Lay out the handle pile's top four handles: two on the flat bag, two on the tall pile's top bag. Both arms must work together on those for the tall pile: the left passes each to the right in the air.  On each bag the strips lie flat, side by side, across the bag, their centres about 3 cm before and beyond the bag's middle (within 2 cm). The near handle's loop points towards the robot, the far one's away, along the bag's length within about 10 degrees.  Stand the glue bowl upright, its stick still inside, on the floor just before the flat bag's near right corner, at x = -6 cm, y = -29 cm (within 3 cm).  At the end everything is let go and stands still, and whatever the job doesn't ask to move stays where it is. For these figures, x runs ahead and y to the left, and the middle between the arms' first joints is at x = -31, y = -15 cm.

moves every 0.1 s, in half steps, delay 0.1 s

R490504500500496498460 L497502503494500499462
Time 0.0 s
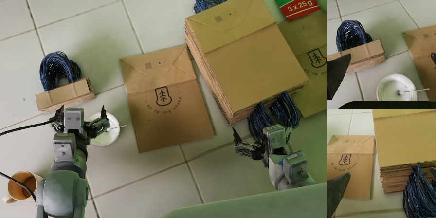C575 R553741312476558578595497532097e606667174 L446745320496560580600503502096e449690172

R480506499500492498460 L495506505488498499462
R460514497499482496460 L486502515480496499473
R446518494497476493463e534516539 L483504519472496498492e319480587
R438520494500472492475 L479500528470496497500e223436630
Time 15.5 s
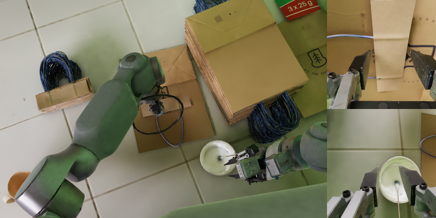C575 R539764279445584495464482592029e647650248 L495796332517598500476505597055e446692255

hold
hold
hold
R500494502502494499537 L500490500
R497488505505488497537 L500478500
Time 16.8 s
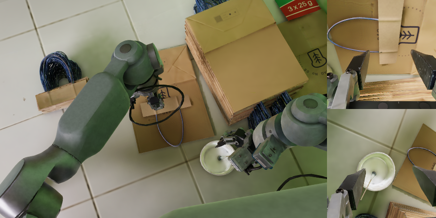C575 R535752289462592493425474561064e641655259 L493771332518598502475503597056e433689253

R475472527514468491500 L469448503504498499500
R477474529516468492500 L452460505506498499500
R476476531516466492500 L439478504504498499507
R476478531514466491500 L440490502502498499507
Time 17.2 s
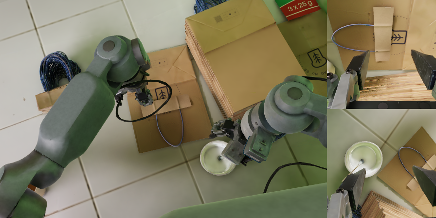C575 R532747294470595495412474541064e636658266 L484764333518598505474500597058e427687250

R476482533514468491500 L436496500502498499505
R477486536517468490500 L436496500504498499500
R477488536517468490500 L434498503
R478488534514468491500 L436498503504498499500
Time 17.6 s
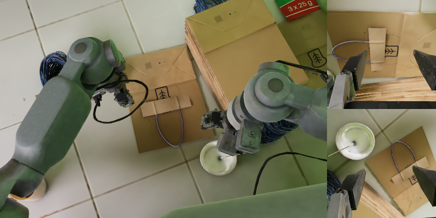C575 R527743301477597500404477516064e629661275 L471764332519598507473499596063e420685244

R479492536515468489500e467492554 L434498503504496499500
R479494538517468490500e466484560 L434500499504496499500
R479496538517466490500 L436500503
R479496536515468489500 L436500503504498499500e485498476
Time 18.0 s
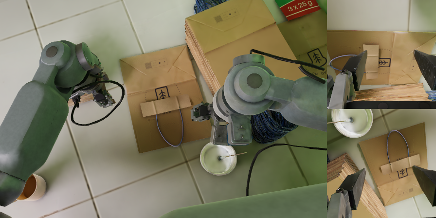C575 R523742309483598507402484490064e622660284 L458763333520598510472496596063e415684239

R477496536515468489500 L432500503e487500474
R479496538515468489500e465472553 L431502498502496499500
R482498535513472489500e469462554 L430500500
R486498534515474489500 L432502501504496499500
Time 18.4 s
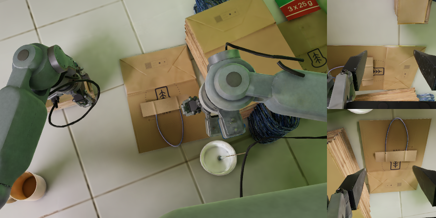C575 R519740317488598514406494467064e616658293 L444763333520597512470494595063e411682235

R489500520510482494500 L432502503
R491502510505488497500e487468530 L431502498
R496502507503494497500e491460531 L432500503504496501500
R501502502 L431500504504496499500e497502485
